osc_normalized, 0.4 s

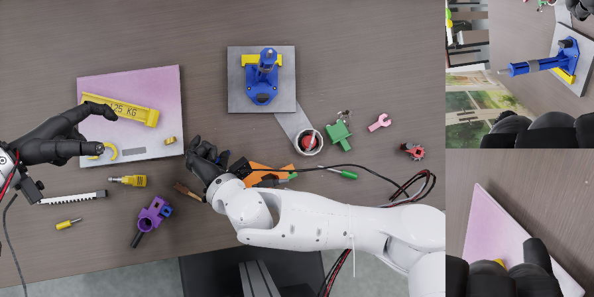R 450 63 88, 39 -31 -87, -59 -81 2, 52, tips -4 -108 201, 4 -178 198, -3 -123 118, 10 -123 107, 23 -120 99. L 450 239 387, -28 -96 -6, 66 -15 -74, 74, tips -50 97 200, -42 187 201, -27 122 116, -12 121 111, 6 120 104. Camera 347 50 1167, 8 -1 -100, -16 -99 0

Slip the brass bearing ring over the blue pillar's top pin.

[-0.037, 0.200, -0.034, 0.010, 0.008, 0.459, -0.17, 0.000, 0.000, 0.000, 0.000, 0.000, 0.000, 0.000, 0.000, 0.000, 0.000, 0.000, 0.000, 0.000, 0.000, 0.000, 0.000, 0.000, 0.000, 0.000, 0.000, 0.000, -0.64, 0.000, 0.000, 0.000, 0.000, 0.000, 0.000, 0.000, 0.000, 0.000, 0.000, 0.000, 0.000, 0.000, 0.000, 0.000]
